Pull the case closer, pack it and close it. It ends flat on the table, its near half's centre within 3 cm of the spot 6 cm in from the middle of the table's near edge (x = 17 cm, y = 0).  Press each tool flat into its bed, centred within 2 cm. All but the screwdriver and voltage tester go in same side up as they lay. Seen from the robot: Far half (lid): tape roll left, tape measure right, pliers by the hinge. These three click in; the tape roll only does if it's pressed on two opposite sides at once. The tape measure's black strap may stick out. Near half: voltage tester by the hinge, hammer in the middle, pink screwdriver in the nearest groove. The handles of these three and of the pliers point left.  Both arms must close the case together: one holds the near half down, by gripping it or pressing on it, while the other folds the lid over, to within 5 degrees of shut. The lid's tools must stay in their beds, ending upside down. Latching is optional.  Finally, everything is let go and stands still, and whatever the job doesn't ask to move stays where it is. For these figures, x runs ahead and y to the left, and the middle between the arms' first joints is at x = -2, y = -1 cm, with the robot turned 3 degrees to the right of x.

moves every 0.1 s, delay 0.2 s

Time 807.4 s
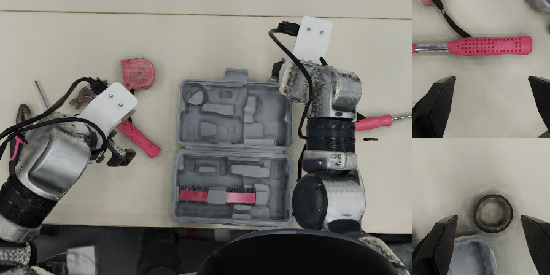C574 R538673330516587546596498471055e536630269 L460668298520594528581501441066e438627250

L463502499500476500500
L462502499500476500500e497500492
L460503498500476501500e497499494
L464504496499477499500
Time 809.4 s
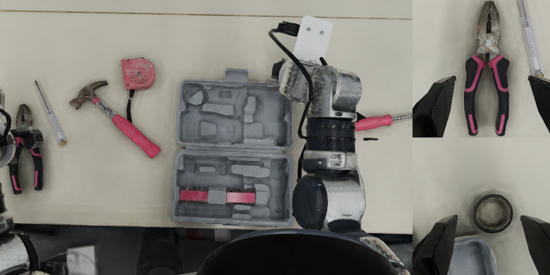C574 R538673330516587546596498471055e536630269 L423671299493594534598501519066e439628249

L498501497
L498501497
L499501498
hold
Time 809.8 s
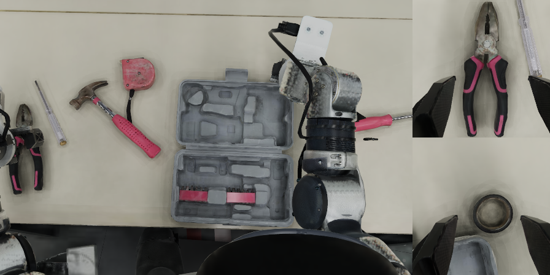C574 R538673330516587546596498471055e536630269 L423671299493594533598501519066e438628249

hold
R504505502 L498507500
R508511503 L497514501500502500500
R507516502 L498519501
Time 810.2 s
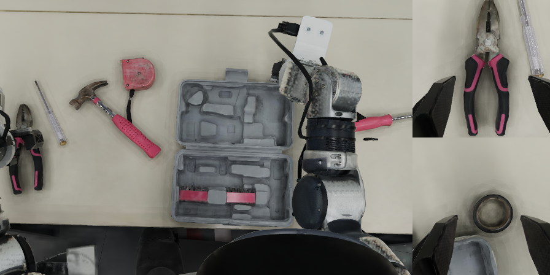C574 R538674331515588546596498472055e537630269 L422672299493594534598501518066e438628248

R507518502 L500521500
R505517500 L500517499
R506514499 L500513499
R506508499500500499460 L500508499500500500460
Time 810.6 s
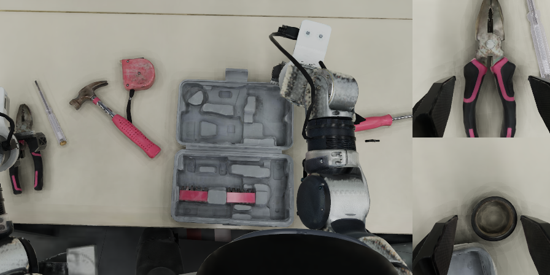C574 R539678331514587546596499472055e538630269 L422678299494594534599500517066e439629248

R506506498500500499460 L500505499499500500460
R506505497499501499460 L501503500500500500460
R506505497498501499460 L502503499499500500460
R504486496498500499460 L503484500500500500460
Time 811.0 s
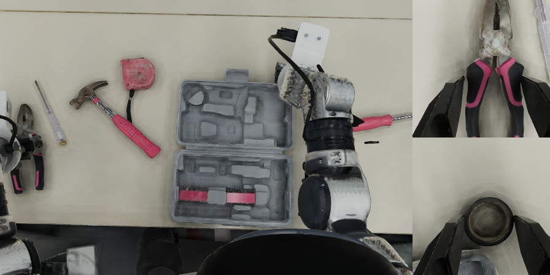C574 R539679332514587548596500473042e538630269 L422679299493594534599501517050e439629248

R502467495498498499490 L503465500500501499460
R492465495501490500490 L512462502500509499490e487480498
R480475494502482501490 L521470505501516499490
R473487494502477501490 L531486505501522498490
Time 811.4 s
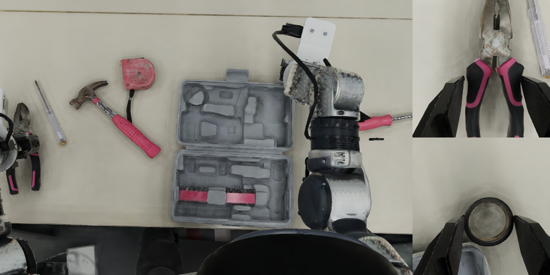C574 R539671331513587548598498478042e538631269 L423670299494594534599503512050e437626248

R471494492502476500490 L531495504500522499490
R474498492502476500490 L529497505501523499490
R475498493502476500490 L529497506501523499490
R473498492502476501490 L528497505501523499490
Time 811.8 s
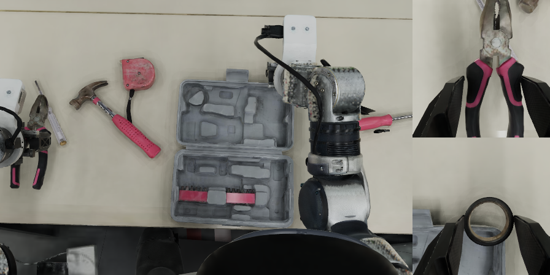C574 R530669329500586551600498503042e539631269 L432668299503594533599501488050e434622247

R470499491501477501490 L528498505501522499490
R467499490502477501490 L528496506502522500490e496486505
R466499490502477501490 L528496507502522500490e497486507
R463497490503478502490 L528497506501522499490
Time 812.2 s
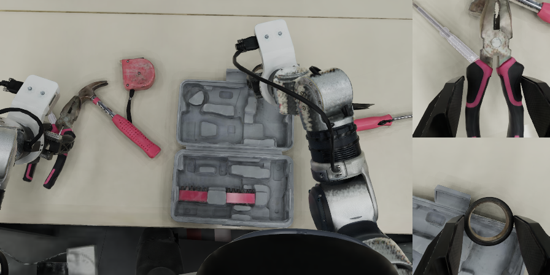C574 R518669326483585550594498535042e542631269 L443667300513594531591502458050e433619248

R460497490502479502490 L528499505500521498490
R469498492501485502490 L518498503501514499490
R469499492501487502490 L515498504501513501490
R463499489501486503490 L517497505502513501490
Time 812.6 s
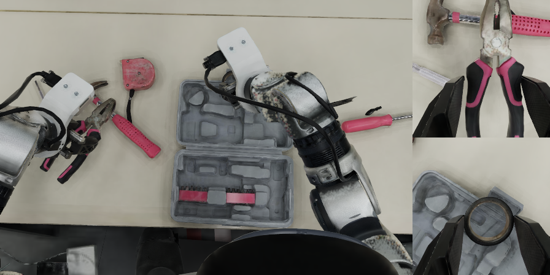C574 R507668324472584547584497555042e540630270 L452668300522594526579499438050e433616250

R460498489501485503490 L518496506502514501490
R475501494500491502490e493493503 L521497506502515500490
R489504498500497501490 L523498506501516500490
R496505499 L521498506501514500490
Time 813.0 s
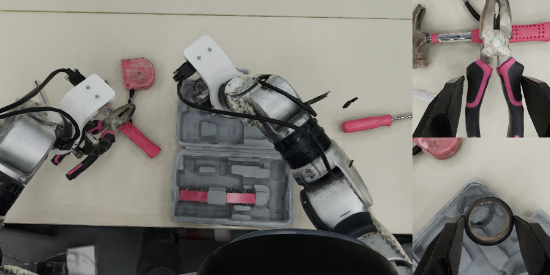C574 R496669322464583543575498567042e538628271 L458667300525594523569500427050e434615253

R500503502 L517498505501511500490
L514498505502509500490
L512497505502507499490
L510497505502506499490
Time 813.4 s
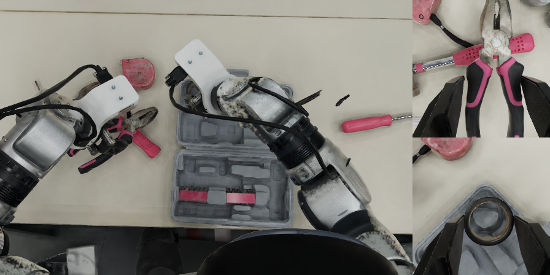C574 R495670321464583543574498567042e537628271 L465668300528594518556499417050e435615256

R500501500 L510496506502505499490
L510496507502505500490
L510496507502505500490
L508497506502504500490
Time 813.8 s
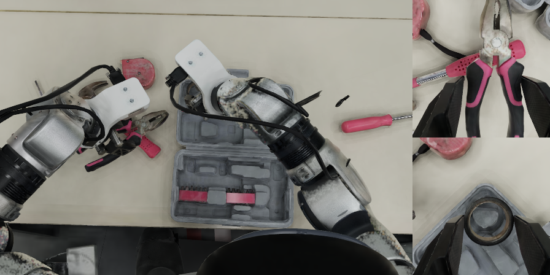C574 R495670321464583542574498567042e537628271 L468668300530594516551499414050e436616257

L504497505502503500490
L502496506
L502495506
L501495507
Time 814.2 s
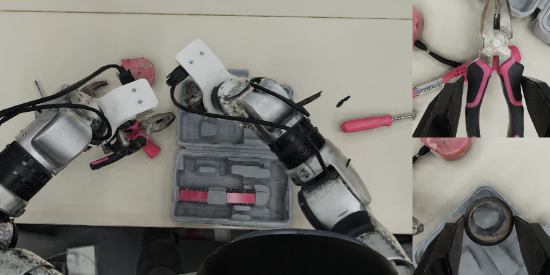C574 R495670321463583542575499567042e537628271 L470668300530594515547499412050e437616259

L501495506
L500496505
L500497504
L500498502
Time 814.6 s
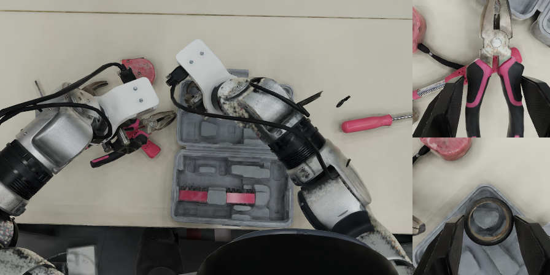C574 R495670321463583542575499567042e537628271 L470668301530594516547500412050e437616259

hold
hold
hold
hold
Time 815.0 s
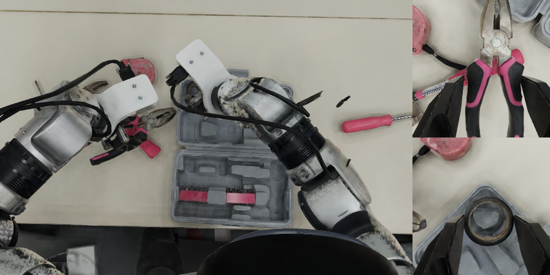C574 R495670322463583543575499566042e537628271 L470667302530594517547501412050e437616259

R497506502
R495511504
R496513503
R495509502
R496504501502498500514
R497502499501498499507
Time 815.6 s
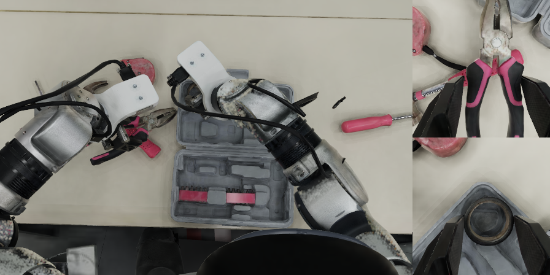C574 R494675323463583543576500565043e536628271 L470667302530594517547501412050e437616259

R498493499500498499505
R498486499
R497487499500498500475
R497492501501499500475
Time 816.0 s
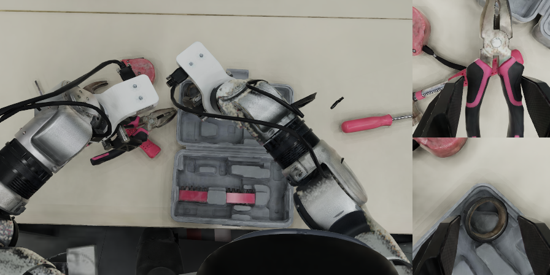C574 R494673322463583542575499566050e536628271 L470667302530594517547501412050e437616259

R499497503501500500487
R499499504
R499503503
R499507502
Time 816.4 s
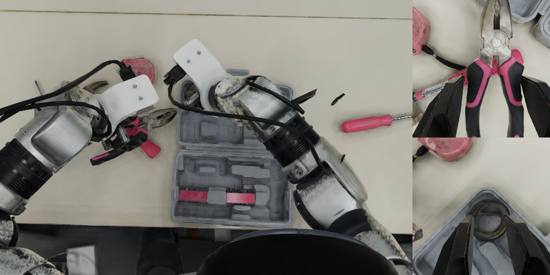C574 R494673323463583542575500566025e536627271 L470667302530594517547501412050e437616259

R498509501
R498512499
R498512497
R500513495
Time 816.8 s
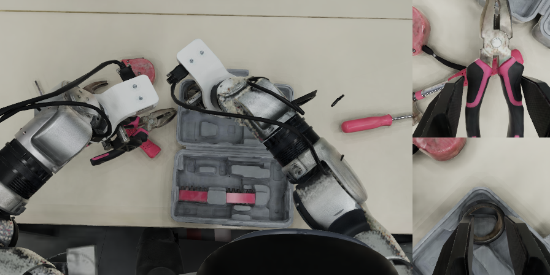C574 R494675324463583543575500566025e536627271 L470667302530594517547501412050e437616259

R500511493
R500509492498498498500
R500503493497498498500
R499498495497499498500
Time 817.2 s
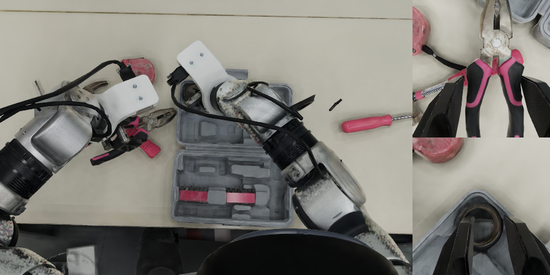C574 R494676325462580546575498566025e536628270 L470667302530594517547501412050e437616259

R508487493495495496500
R517477493494492495500
R526479493494488494514
R533490492493485491514
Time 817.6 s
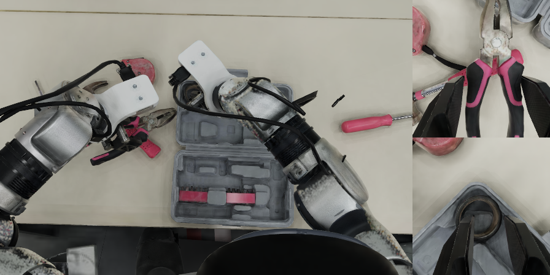C574 R498671323463585539571499570028e539625272 L470667302530594517547501412050e437616259

R526498492494488493507
R527499493495487492500
R532499493495486492500
R529498498497489492500
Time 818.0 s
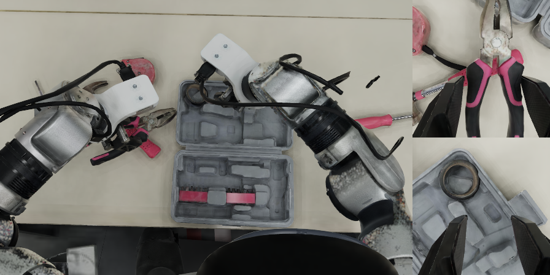C574 R509670320465590525560501580038e547621275 L470667302530594517547501412050e437616259

R528499497497488492500 L502500501
R532498496496486491500 L504500501500501500490
R532498499498490491500 L505500501
R531499498498489491500 L511499502500504499490
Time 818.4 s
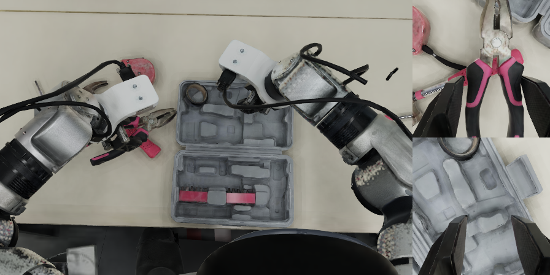C574 R520670318471594515548500588038e553617275 L471667302530594517547500412050e438616259

R535499498498487490500 L515499502500507500490
R532498501499489491500 L513499502500506500490
R532499500499488491500 L517500502500508501490
R536498500499487490500 L523499504500510500490
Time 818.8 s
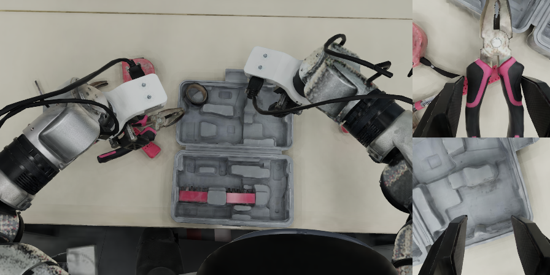C574 R530671315478597507534501594038e559614275 L475666302532594515541500409050e439616262

R533498502500490491500 L521499503500509500490
R532498501500489491500 L523501503500511501490
R537499500500488490500 L532501505500514501490
R534498502501490491500 L529500505500513501490
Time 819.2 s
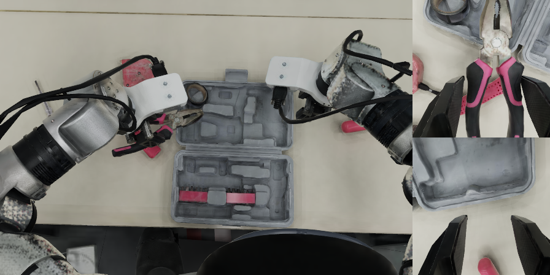C574 R539672314486599502522501598038e562612274 L482666303534593512532500405050e443616266

R531498502501490491500 L527503504500513501490
R534499502501489490500 L531504505500514501490
R535498502502490490500 L533503505500515501490
R535499502502489490500 L528504505500513502490
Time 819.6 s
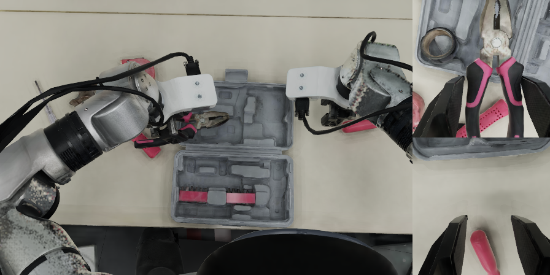C574 R550672312496600500508501600038e566610272 L494666304536593505515500401050e450617271

R535499501502490490500 L524505505500512502490
R533499501502490491500 L524504504501511501490
R523499501502494494500 L514502504501507501490
R519500501501495495500 L508501503501504501490
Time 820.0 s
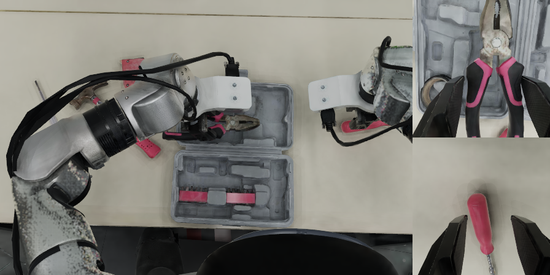C574 R562673311507600501493500600038e570609270 L504668305536593499500500400050e457617276

R519500501501496495500 L506500503501503500490
R521499502502496494500 L507499502501503500490
R520499502503498495500 L506498502501503500490
R517499502502498496500 L505498502501503501490
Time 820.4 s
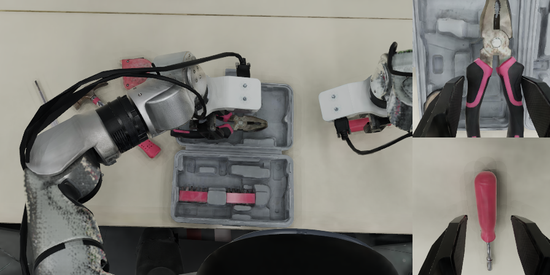C574 R565673310511599501486501599038e572609269 L506668305536593499498499400050e460618277

R515499502502498496500 L505498502501503501490
R514499502502498496500 L506498501501503500490
R516499502502499496500 L505499501502503500490
R514499502501499497500 L505499501502503500490
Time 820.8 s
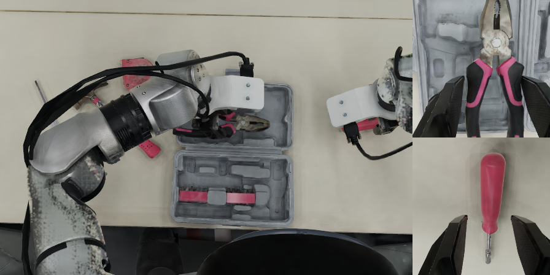C574 R569673310515599503482500598038e573608268 L506668305535594498496499400050e461617277

R511498502 L505499501
R510498502502502498500e503504497 L504499501
R509498502502503498500e503504497 L503499501
R506496504502502499500 L503498501
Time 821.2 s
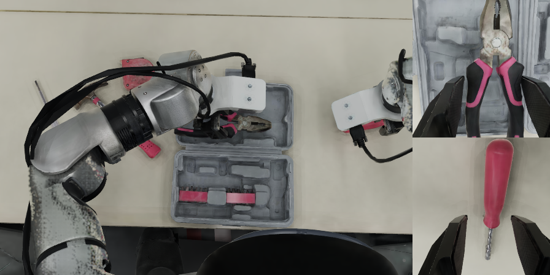C574 R571674309516599503479501598038e574609267 L507668305536593498495500400050e461617277

R505495505502502499500 L503498501
R505496504 L502498501
R505496504 L502499501
R503497503
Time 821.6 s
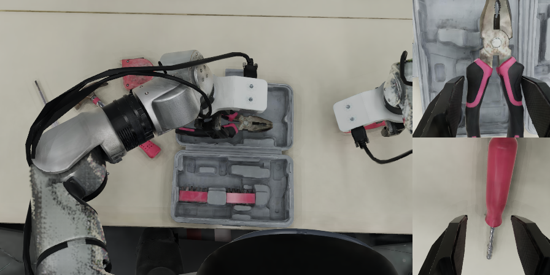C574 R572674310516599503480500598038e574609267 L507668305535594498494500400050e461617277

R502498502
hold
hold
hold
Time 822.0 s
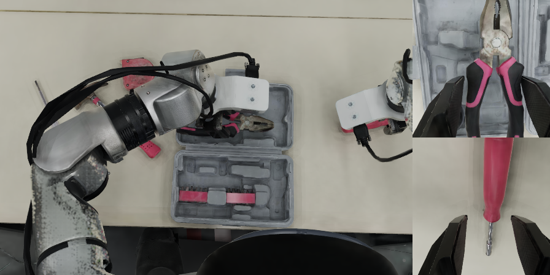C574 R572673310517599504481500598038e574609267 L508668305535594498494501400050e461617278

hold
Re496487505
Re489475511
R502504495e482470514
R503509491497502499500e480477513
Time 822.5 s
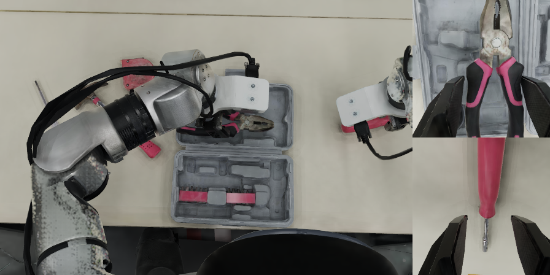C574 R572671312517598506480498598038e572605269 L508668306535594499494501400050e462617278

R503506494
R505499501502503500500
R501493508504501501500
R499492509504500500500
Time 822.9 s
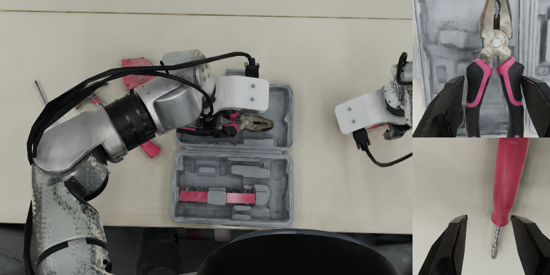C574 R573675308517598500481503598038e569600272 L508668306535594499494501400050e462617278

R500495507503500500500
R501498502
hold
hold
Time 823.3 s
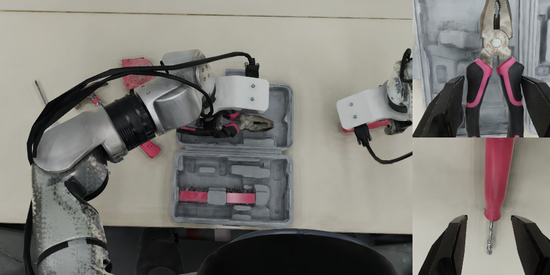C574 R573673310517599504481500598038e568599272 L508668306535594499494501400050e462617278

hold
hold
hold
hold
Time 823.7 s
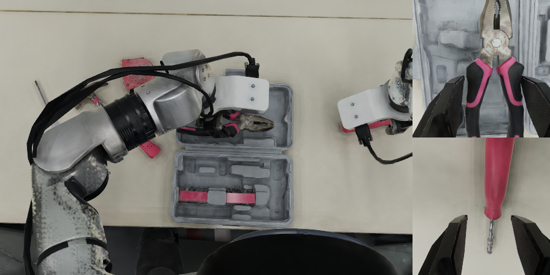C574 R573673310517598504481500598038e568599272 L508668306535594499494501400050e462618277

R496505503 L501510499
R493510505 L503521498
R495515504 L502522498
R499517502 L499517499
R501514502 L498509500500500501514
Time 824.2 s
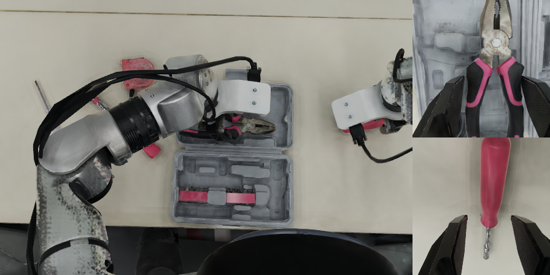C574 R571677311517598503480500598038e566602273 L509673305535593499494501400050e463619277

R501510502 L499505498499500500510
R501505501501500500462 L499501498499500500507
R501503500500500500462 L498498498
R501502499500500500477 L498494498
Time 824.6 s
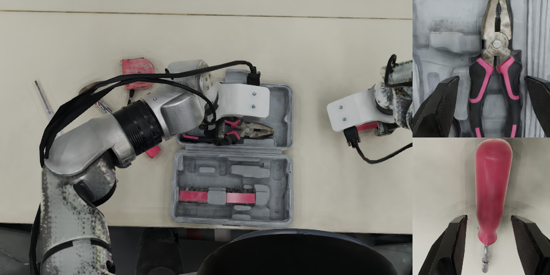C574 R571680311517598504480500598023e565605274 L509674305536593499493501400059e463620277

R502502499500500500482 L498490498
R501487498500500500482 L505493497499499500460
R500472498499500500482 L511497496499499500460
R500469497 L513500496498499500465
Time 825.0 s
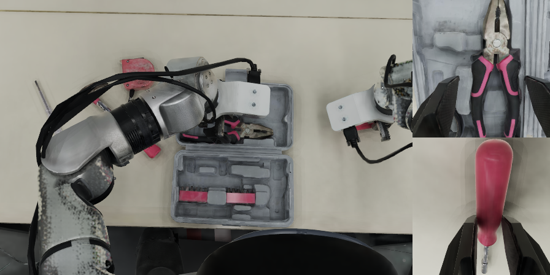C574 R570679311516599505479499598019e565603273 L509672306535594500493502400044e464619277

R503483496 L515502496498499500484
R504495496 L516504497499499500494
R504499498 L510512496
R505498500 L501518497
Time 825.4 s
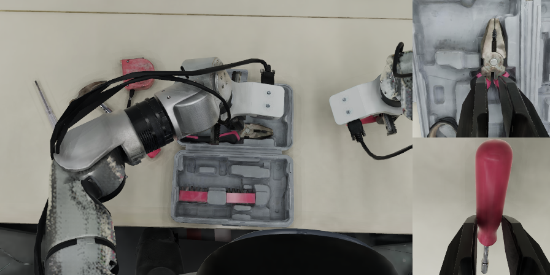C574 R569672311516599504478500598019e567598273 L515671304535594499492502400009e467620278

R505498500 L495520494
R505498500 L492518492
R503498500 L493511493
R502499501 L494511493
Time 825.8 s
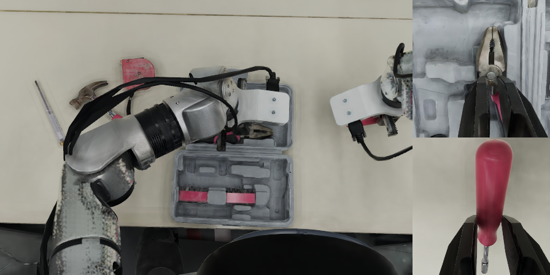C574 R570671311516599503479500598019e567598273 L516675304536593499492502400008e468622277

L497502497497498502500
L501494501497498502500
R500500500 L494484503497503505500
L489476504498509506500
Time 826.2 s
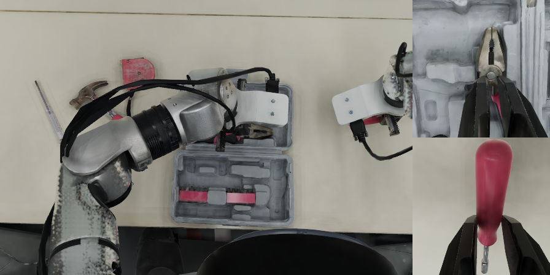C574 R570671311517599504480500598019e567598273 L516673305535594500492503400008e468620278

R497499498 L479485505499514509540
R494499496500501500490 L475496506500518511540
R490497493 L472503508501519513540
R487497492499502500490 L470504510502519513532
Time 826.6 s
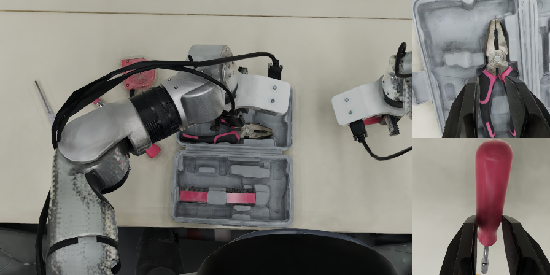C574 R570671310517598503480500598019e567597272 L511667307527596496477502403041e468615280

R483496489e501495499 L469504511503519513519
R480496487499503500490e500494499 L469503511503519512506
R472495484499502500490 L470503511504520512500
R470496482499503500490 L469503512505520511500
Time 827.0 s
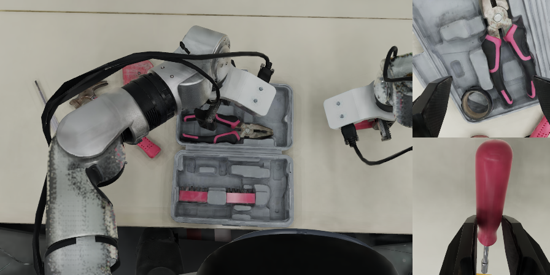C574 R564669307518598502483501598019e566594273 L501668312511599496451502413072e468611281

R464499478498503501490 L470503512506519511500
R461500476497503501490 L471503511506518510500
R470500482498502500490 L479503508504512507500
R471500482498502500490 L480503508504511506500
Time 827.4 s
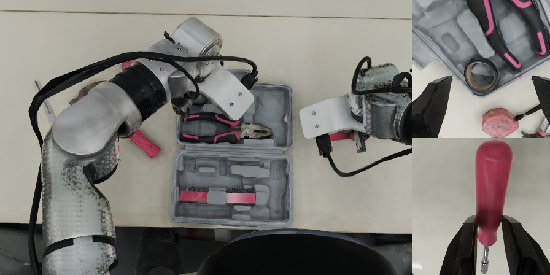C574 R554668301518598500486503599019e564593273 L494668316500600502433502425072e467610281

R467500480498502500490 L480502509505512506500
R466500479498502501490 L479502509506512507500
R466499479498503501490 L479503508506511506500
R465500477497503500490 L480503508506511506500
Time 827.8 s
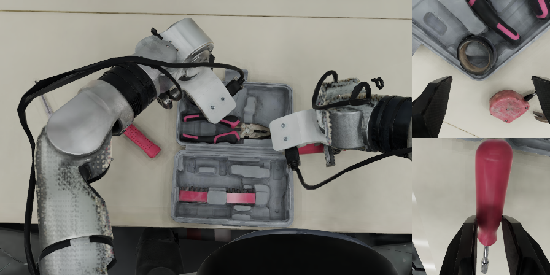C574 R544668296518598498489504599019e558593276 L488669319495599509422502437072e466609281

R461501474496503500490 L480503508506512506500
R475501481497502501490 L486503505503508504500
R476501482498503501490 L485503505504508504500
R471501479498503501490 L483503507505509504500
